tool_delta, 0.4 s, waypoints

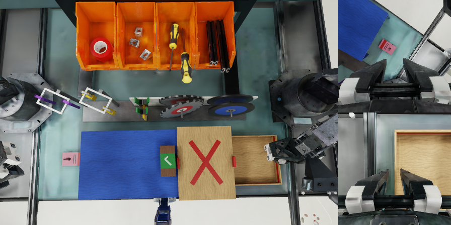R 370 642 -46, 0 93 -35, -100 -1 -2, 23. L -333 444 -71, 15 97 -21, -82 0 -57, 32. Camera 682, 2 99 16, 100 -2 0

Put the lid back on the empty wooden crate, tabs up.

R537608403500500500501 L500500500500500500501
